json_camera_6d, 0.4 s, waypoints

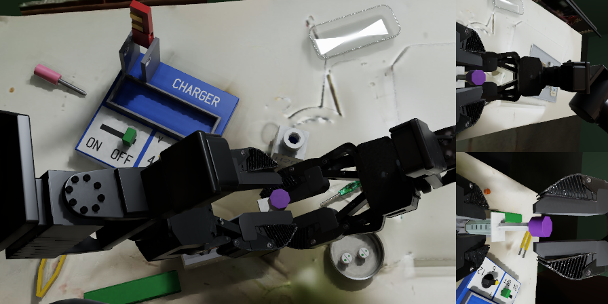R 54 75 748, -89 34 31, -26 -93 27, 20. L 49 48 656, 74 -1 67, 26 93 -27, 28. Camera 857, 8 -31 -95
{"right": {"position": [0.054, 0.075, 0.748], "rotation": [-0.384, -0.160, -0.909, -0.261, -0.926, 0.273], "gripper": 0.020}, "left": {"position": [0.049, 0.048, 0.656], "rotation": [0.619, -0.375, -0.690, 0.260, 0.927, -0.271], "gripper": 0.028}}

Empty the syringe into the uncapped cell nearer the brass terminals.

{"right": {"position": [0.053, 0.078, 0.758], "rotation": [-0.387, -0.162, -0.908, -0.259, -0.926, 0.275], "gripper": 0.007}, "left": {"position": [0.048, 0.052, 0.666], "rotation": [0.621, -0.378, -0.687, 0.261, 0.926, -0.273], "gripper": 0.030}}
